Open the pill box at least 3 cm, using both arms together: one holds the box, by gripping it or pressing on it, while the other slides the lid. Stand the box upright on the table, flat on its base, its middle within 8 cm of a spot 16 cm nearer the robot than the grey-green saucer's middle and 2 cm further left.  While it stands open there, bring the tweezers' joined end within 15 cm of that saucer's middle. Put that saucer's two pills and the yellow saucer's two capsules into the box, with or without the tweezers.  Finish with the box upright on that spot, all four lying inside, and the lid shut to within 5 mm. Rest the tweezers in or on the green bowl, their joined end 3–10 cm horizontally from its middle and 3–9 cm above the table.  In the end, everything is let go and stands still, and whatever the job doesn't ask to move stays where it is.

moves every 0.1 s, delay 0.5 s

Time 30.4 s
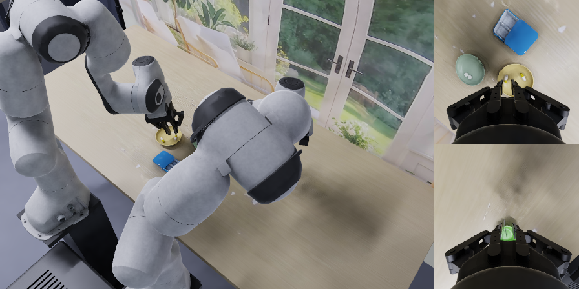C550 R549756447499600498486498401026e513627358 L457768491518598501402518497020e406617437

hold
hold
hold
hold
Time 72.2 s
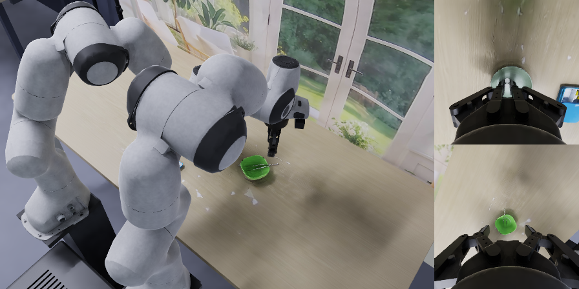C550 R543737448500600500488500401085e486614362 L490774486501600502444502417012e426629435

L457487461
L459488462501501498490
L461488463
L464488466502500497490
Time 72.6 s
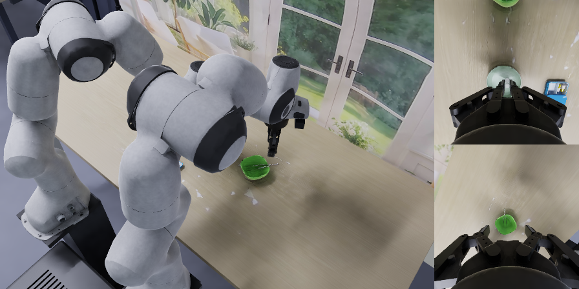C550 R543737448500600500488500401085e486614362 L487767480500600501441501419012e420624433

L471488473502500497490
L477494478501500497490
L482499484501500497490
L484503488501499497490
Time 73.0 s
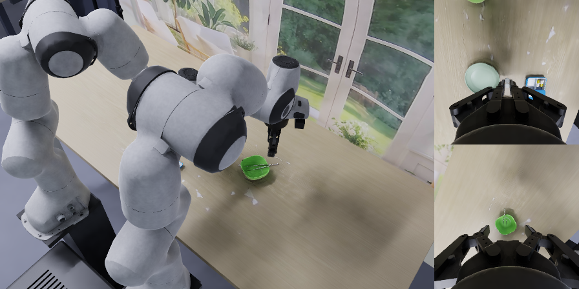C550 R543737448500600500488500401085e486614362 L476767470498600499439498421012e412619430

L487505489501499497490
L490504490501499497490
L492504490501500497490
L493504491501501497490
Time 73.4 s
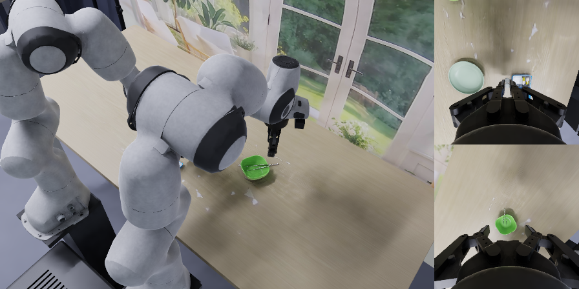C550 R543737448500600500488500401085e486614362 L468767463497600499438498422012e406616428

L494505491501501497490
L494506492501501497490
L495504494501501497490
L496502496501501497490
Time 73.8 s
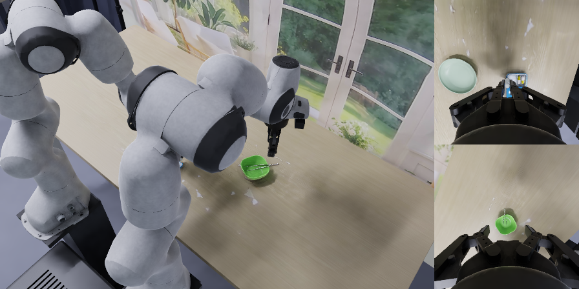C550 R543737448500600500488500401085e486614362 L465769461497600499438498422012e406616428

L497499498
L498498498
L498497499
L498497499
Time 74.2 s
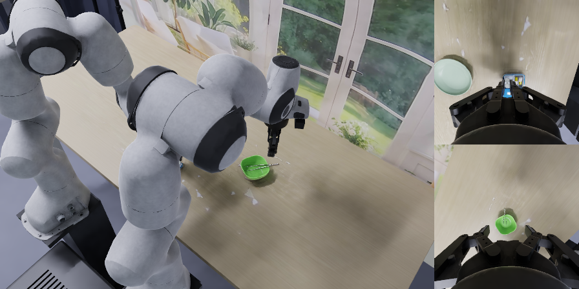C550 R543737448500600500488500401085e486614362 L464771459498600499438498422012e407616428

L497497498
L498497497
L499496497
L500496497
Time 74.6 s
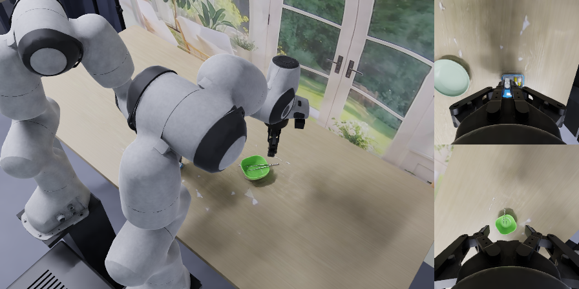C550 R543737448500600500488500401085e486614362 L463771458498600499437498422012e407616428

L501496498
L501498498
hold
hold
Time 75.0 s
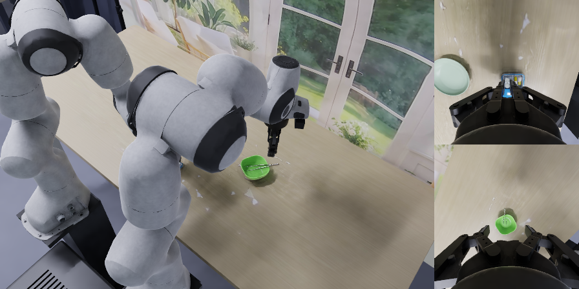C550 R543737448500600500488500401085e486614362 L462772459499600500437500422012e407616428

hold
hold
hold
hold
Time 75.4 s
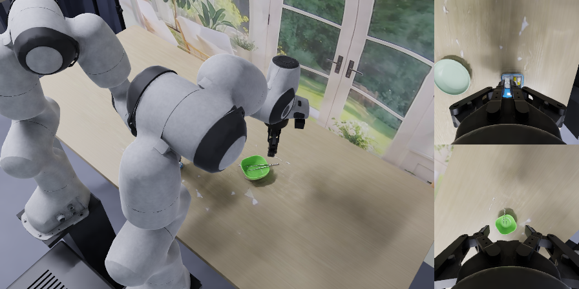C550 R543737448500600500488500401085e486614362 L463770458501600500437500422012e406616428

L500501501500500501514
L500501501500500501510
L500501501500500501510
hold
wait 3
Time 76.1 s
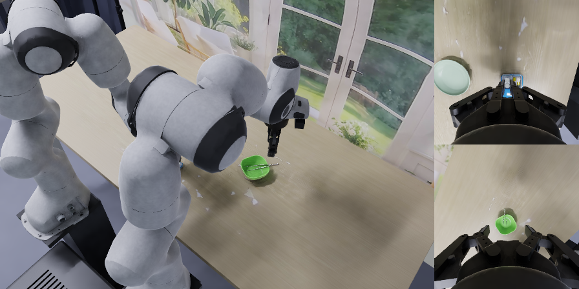C550 R543737448500600500488500401085e486614362 L463770458501600500437500422017e405616428

hold
hold
hold
hold
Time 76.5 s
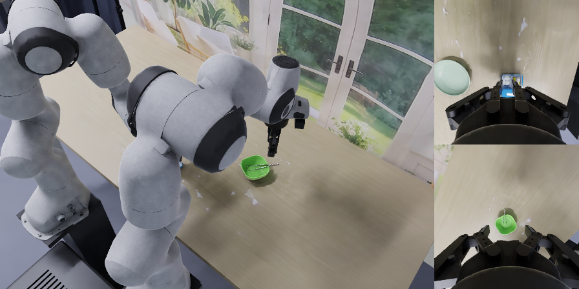C550 R543737448500600500488500401085e486614362 L463770458501600500437500422022e405616428

hold
L495495502
L489490503
L483490503500498500500
L481491501
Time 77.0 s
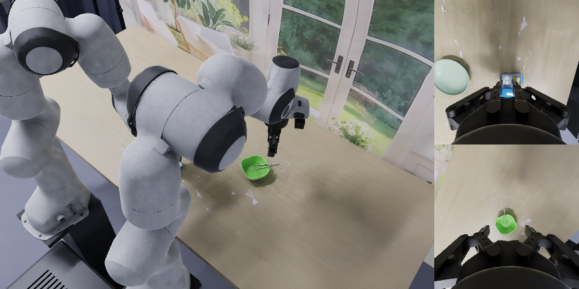C550 R543737448500600500488500401085e486614362 L463771458500600500437500422022e406616428

L480492497499497498500
L483494495
L488497494
L492500495
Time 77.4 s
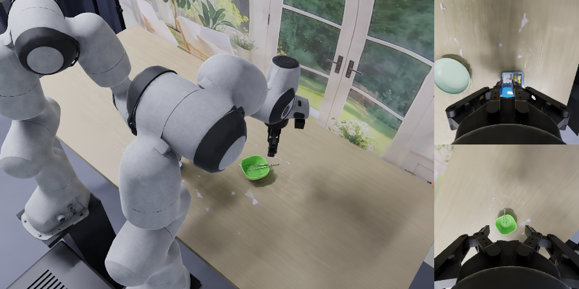C550 R543737448500600500488500401085e486614362 L462770460499600501436499423022e405616428

L495503496
L496505497500499497500
L497507497501500497500
L497508498
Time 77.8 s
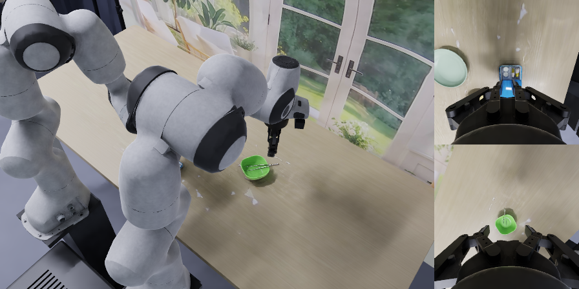C550 R543737448500600500488500401085e486614362 L457770461498600500437499422022e403615429

L498507499
L498504500
L497504500
L497504500
